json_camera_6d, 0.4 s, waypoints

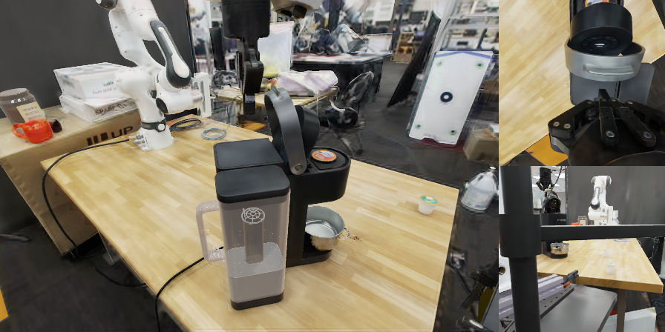R -1 -108 445, 3 88 48, 19 46 -87, 0. Camera 527, -3 -87 -50
{"arm": {"position": [-0.001, -0.108, 0.445], "rotation": [0.982, -0.118, 0.150, 0.188, 0.464, -0.866], "gripper": 0.000}}

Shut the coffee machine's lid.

{"arm": {"position": [0.005, -0.110, 0.447], "rotation": [0.983, -0.119, 0.139, 0.179, 0.482, -0.858], "gripper": 0.000}}
